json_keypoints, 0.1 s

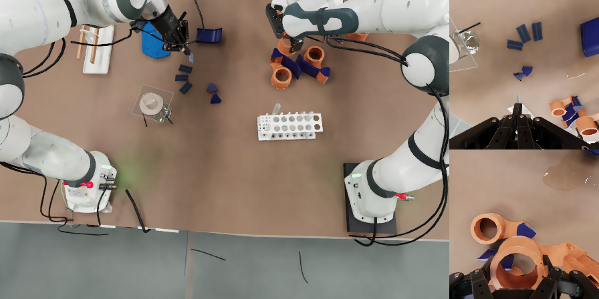R 510 -211 131, -1 -1 -100, 94 34 -1, 78. L 387 160 250, -21 -41 -89, 91 -42 -3, 0. Camera -185 8 1154, 25 1 -97, 3 -100 -1
{"right": {"points": [511.7, -210.2, 251.0, 464.4, -227.5, 131.6, 556.5, -194.4, 130.4]}, "left": {"points": [412.9, 208.6, 356.6, 396.6, 155.3, 249.8, 377.9, 163.8, 250.4]}}

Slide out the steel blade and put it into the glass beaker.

{"right": {"points": [524.4, -229.7, 247.0, 495.7, -238.4, 127.2, 551.5, -220.6, 126.8]}, "left": {"points": [402.9, 222.5, 355.3, 381.9, 170.0, 249.0, 364.3, 179.4, 249.7]}}
